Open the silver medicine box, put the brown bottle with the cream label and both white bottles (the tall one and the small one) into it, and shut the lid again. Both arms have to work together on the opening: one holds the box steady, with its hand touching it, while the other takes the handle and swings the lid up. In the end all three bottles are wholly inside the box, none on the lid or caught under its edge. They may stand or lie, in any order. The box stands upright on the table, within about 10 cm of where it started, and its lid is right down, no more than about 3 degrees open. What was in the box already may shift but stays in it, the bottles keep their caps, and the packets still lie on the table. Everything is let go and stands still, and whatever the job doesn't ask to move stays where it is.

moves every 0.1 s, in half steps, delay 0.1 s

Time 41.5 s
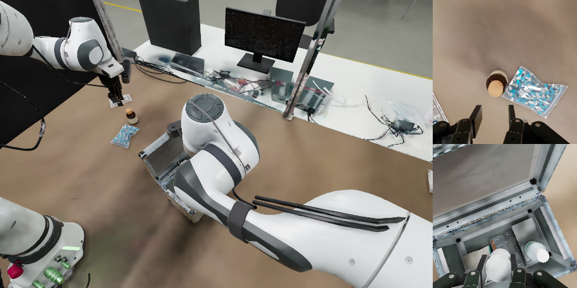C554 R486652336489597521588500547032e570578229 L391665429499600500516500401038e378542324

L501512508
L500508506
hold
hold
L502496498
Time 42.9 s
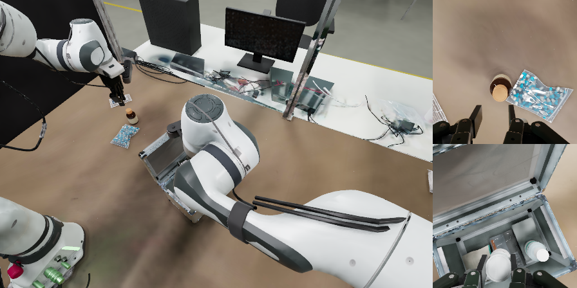C554 R487652336489597521588500547032e570578229 L391667431500600500516500401038e378543326

L498498496
L498498496
L500498496
R494526504500504502490 L502516496500500500514
R485554507500506502490 L506532494500500500514
R485580509500506502490 L510550497500500500514
R479600513502506502490 L514564501
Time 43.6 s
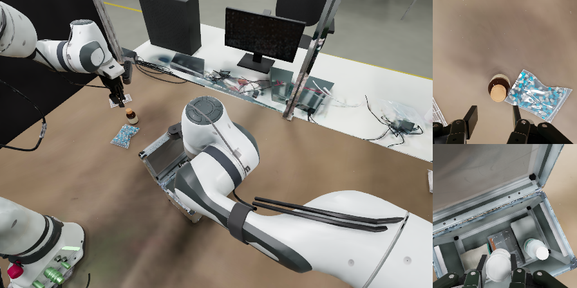C554 R488656335491598520589499546032e570579229 L391669429500600500516500401052e378544326

R477610514504504504490 L516572505
R477584514504504504490 L511560509
R479578513504502504490 L509550509
R483570513504502504490 L507540511
R483568515506502502490 L509534511
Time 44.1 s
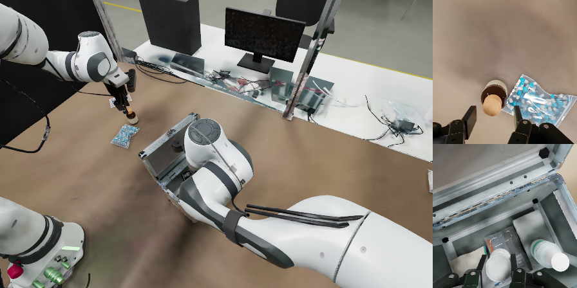C554 R487673335490598519589500545032e568585231 L393678429500600499515499401052e380546329

R483566515506502502490 L509532511
R481554513506502502490 L507528511
R481546513506502504490 L507522511
R481538513506502504490 L505518510
R483534513504502502490 L505514510
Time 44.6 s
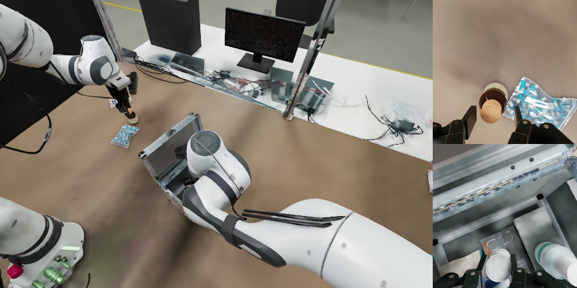C554 R487682335490598519589500545032e568589232 L393680429500600499515499401052e380547331

R483532513 L505514510
R481530513506502502490 L505514510
R481528515506502502490 L503512508
R481528517506502504490 L504510506
R481526517506502504490 L502504506
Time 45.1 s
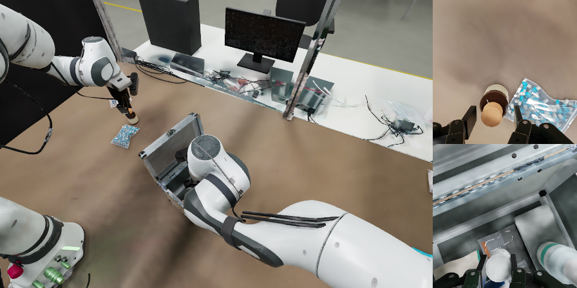C554 R487685335491598519589500545032e567591232 L394682429500600500515500401052e380548331

R481520517506504504490 L502500506
R481516517506504504490 L502498504
R481512515506502502490 L500496502
R481510515506502502490 L500498500
R481510515506502502490
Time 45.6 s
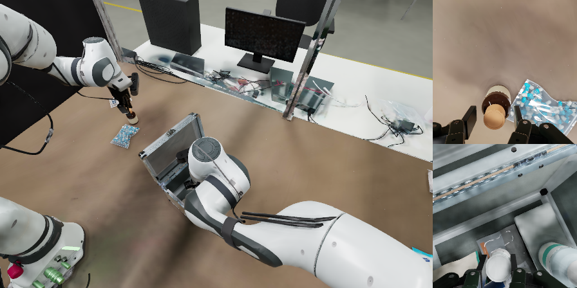C554 R487687335490598519589500545032e567592233 L394682430500600501515501401052e381549332

R481510515506502502490
R483510515
R487508513
R493504510
R498504506
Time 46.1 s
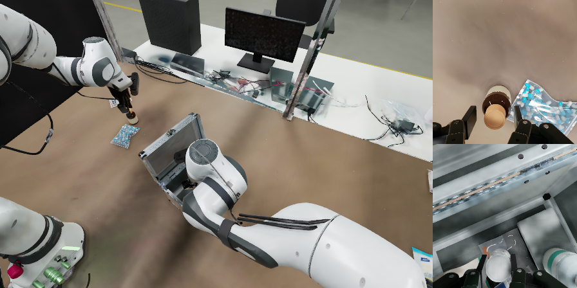C554 R485688336490597522590500544032e566594233 L394682430500600501516501401052e381549332

R502504502
R502504498
R504504496
R504502496
R504502496
R504502496
R504502496
R502502496
R502502496
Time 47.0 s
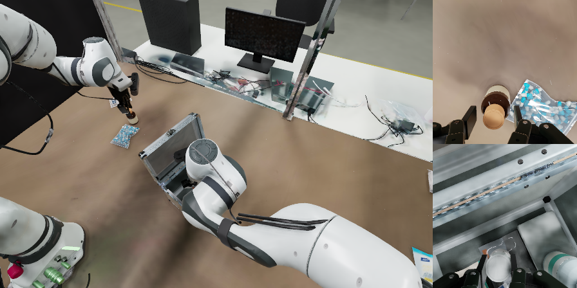C554 R484688337489597522590500544032e566595233 L394682430500600500516500401052e381549332

R502502496498500500514 L500500500500500500460
R502502496498500500514 L500500500500500500460
R502502496498500500514 L500500500500500500460
R502502496498500500512 L500500500500500500463
R502496498 L500500500500500500473
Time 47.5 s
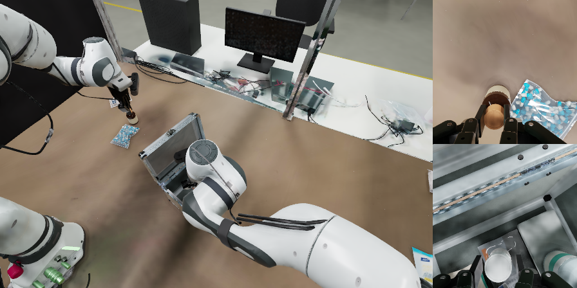C554 R485689337490597522590500544046e566595233 L394682430500600500516500401027e381549332

R500488500 L500500500500500500473
R500486502 L500500500500500500473
R500486502
R500488502
R500490500
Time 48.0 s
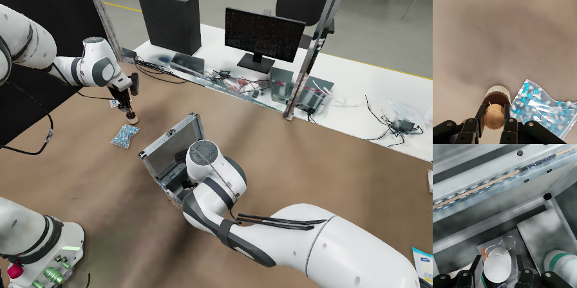C554 R485689337490597522590500544046e566595233 L394682430500600500516500401027e381549332

R498494498
R498472496
R498450494
R500406494
R501370490
